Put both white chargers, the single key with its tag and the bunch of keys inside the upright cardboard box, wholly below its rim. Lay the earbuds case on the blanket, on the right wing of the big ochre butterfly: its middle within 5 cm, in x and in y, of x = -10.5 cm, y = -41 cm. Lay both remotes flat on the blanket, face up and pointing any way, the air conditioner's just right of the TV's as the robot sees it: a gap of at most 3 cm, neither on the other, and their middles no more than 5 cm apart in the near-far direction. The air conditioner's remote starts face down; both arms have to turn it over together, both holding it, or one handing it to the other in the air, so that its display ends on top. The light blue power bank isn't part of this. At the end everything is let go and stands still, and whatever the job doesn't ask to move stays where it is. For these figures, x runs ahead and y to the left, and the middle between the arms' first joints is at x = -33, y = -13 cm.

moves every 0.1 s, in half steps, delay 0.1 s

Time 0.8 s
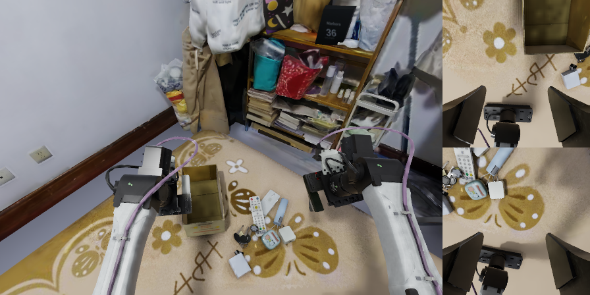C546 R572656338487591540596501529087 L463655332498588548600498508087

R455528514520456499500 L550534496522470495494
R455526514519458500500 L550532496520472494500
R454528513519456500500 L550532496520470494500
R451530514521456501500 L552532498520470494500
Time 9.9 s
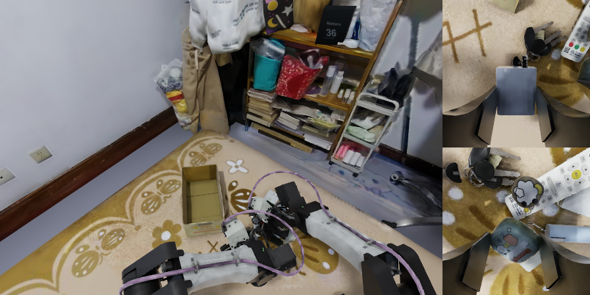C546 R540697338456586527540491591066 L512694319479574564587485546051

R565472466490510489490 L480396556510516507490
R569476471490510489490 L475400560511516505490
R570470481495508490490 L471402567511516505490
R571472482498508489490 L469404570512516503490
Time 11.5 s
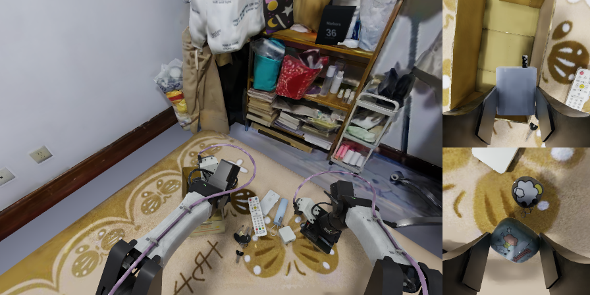C546 R580698328479596517561499579066 L488676360484573567596496527051

R525532495488498497490 L481446621529520492490
R518530498489498498490 L482444617531520492490
R513528499491498499490 L484444606531518492490
R511522502494498498490 L489444595530518493490
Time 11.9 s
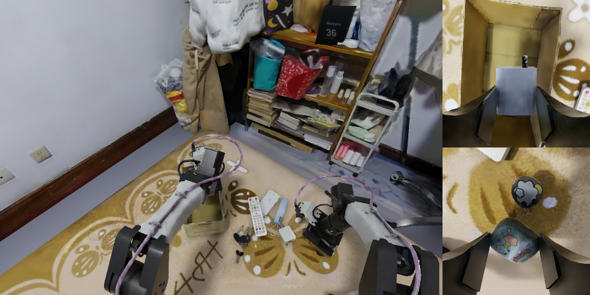C546 R582703326479597508562507578066 L482677372488572568598496521051

R509512504 L500442578530514493490
R509510504498498499490 L501440572530512493490
R509508504498498499490 L501440569530510493490
R508510503 L497440572530508493490
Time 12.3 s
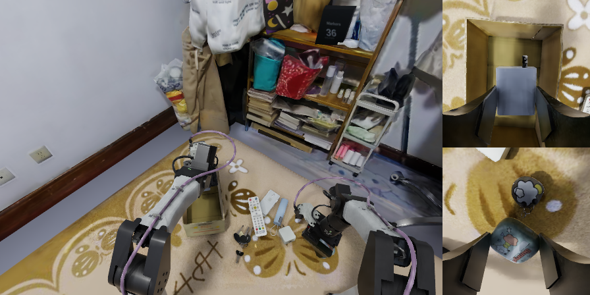C546 R583706326478598504562511578066 L479678378492572569599496516051

R508510503497498501490 L494442568530508493490
R508508503 L497442564529506492490
R509508501497498501490 L498442563529506492490
R507506500 L498440563530506493490
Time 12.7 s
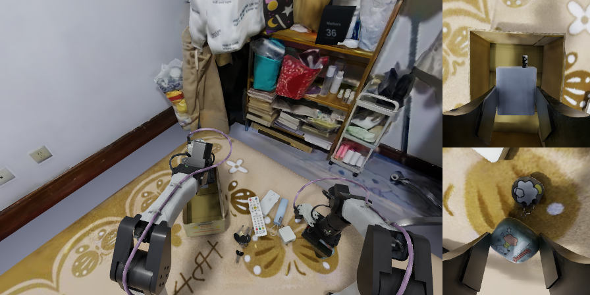C546 R583707326478598502561513578066 L478678381493572569599496514051

R506506502 L496442562530506493490
R504504500500498500490 L498442558530506493490
R506504502 L503442554529504492490
R506502502 L505440551529504492490
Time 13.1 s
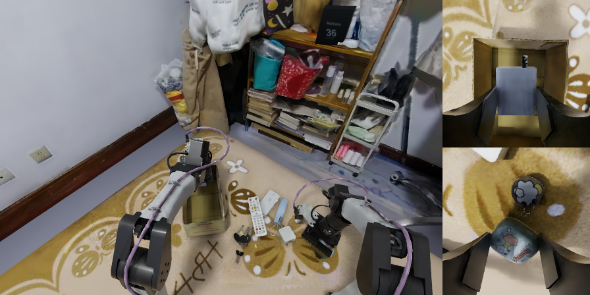C546 R583708326478597500561514578066 L476678383493571570599496513051

R506500502 L506438549530504493490
R506500502 L505440548530502493490
R506500502 L505440548528502494490
R504500500 L505444544528502494490
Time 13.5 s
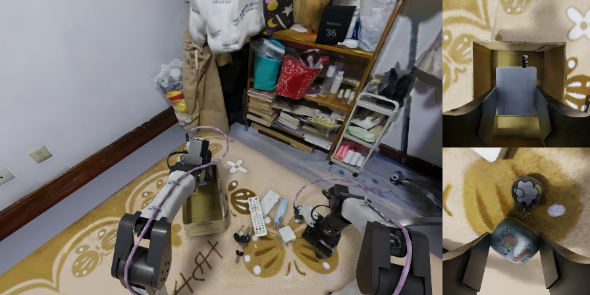C546 R583708326478597500561514578066 L476677384494570572599495512051

L505452537525502495490
L504468527518502495490
L505478515511500498490
L502484508508500498490
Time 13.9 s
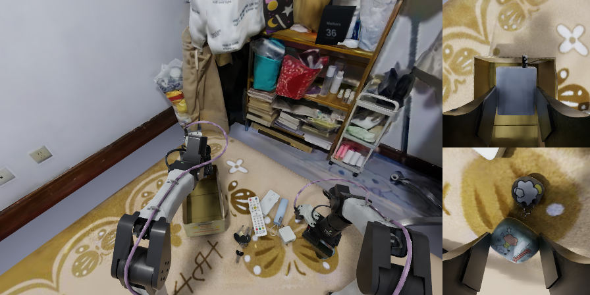C546 R583708326478597501561513578066 L477672389496564577599492511051

L502488504
L502490501
L499494497
L499496494
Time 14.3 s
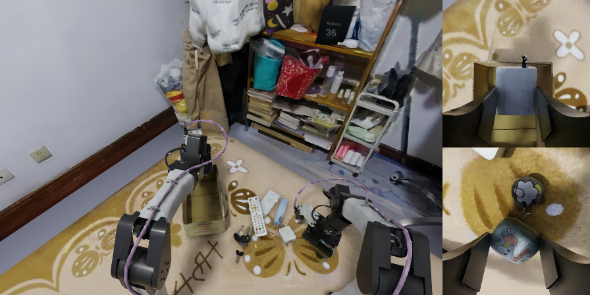C546 R584708326478597501561513578066 L477671390497562578599492511051

L500496496
L500498496
L500496496
L500498496
L500498496
L500498496
L500502496
L500506496
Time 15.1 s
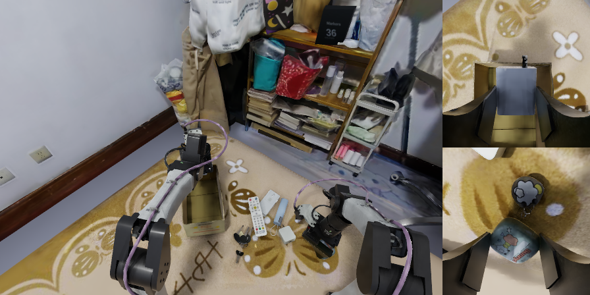C546 R584708326478597501561513578066 L477670390497561579599491511051

L499508497
L499508497
L501530498492500502490
L504554500486500503490
L504582500479500503490
L504610500473500504490
L502638501465500506490
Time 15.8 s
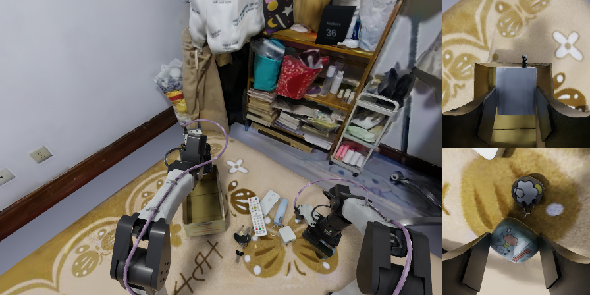C546 R584708326478597501561513578066 L477672390497562578599492511051

L501648498464500508490
L500620496471500505490
L500612493472500506490
L499610490472500506490
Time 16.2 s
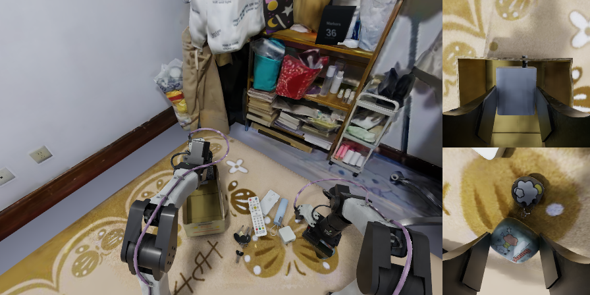C546 R584708326478597501561513578066 L477686390495571570599496512051

L498612489472500506490
L496610488472500506490
R500508500 L497598486475500505490
R500518500 L497592486478500505490
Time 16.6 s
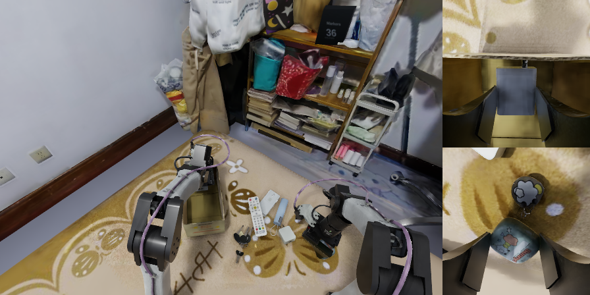C546 R584708326478597501561513578066 L477696389493577564599499512051

R500518500498500499514 L499578487481500504514
R499514497497500501514 L498564489483500504510
R499510497497500501513 L499552490486500503509
R499510494 L498550489487500501500
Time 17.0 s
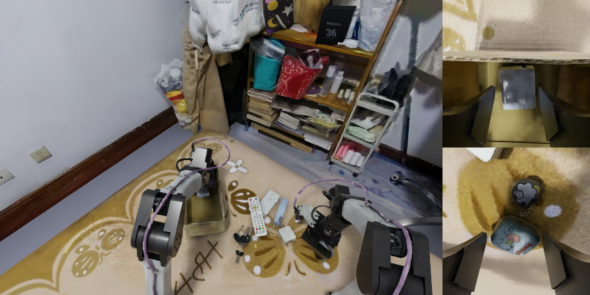C546 R584709327478598502561512579078 L477701389493579561599500512061

R499510494 L498550489486500503500
R499510494 L499550487486500503500
R499510494 L499548487486500503500
R500492500504500498500 L498520492493500500500
